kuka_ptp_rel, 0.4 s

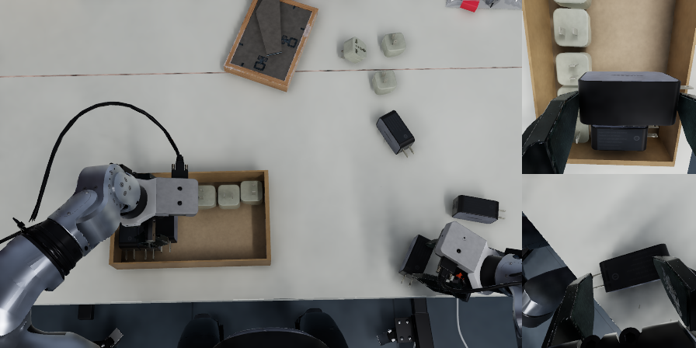R joints 25 -72 -21 -9 32 8 65, 191 -244 64, 30 61 -74, 87 -50 -6, 50. L joints -108 79 -104 -14 -44 31 -57, 260 152 96, 1 -27 -96, -100 -2 0, 66. Camera 54 11 917, 31 -1 -95, -2 -100 0

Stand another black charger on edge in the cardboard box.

R: PTP_REL {A1 0.53, A2 0.10, A3 -0.51, A4 2.54, A5 -2.19, A6 -3.93, A7 1.54}
L: PTP_REL {A1 0.69, A2 -0.82, A3 -0.49, A4 -0.21, A5 0.46, A6 0.18, A7 1.07}
L: GRIP(55.2)
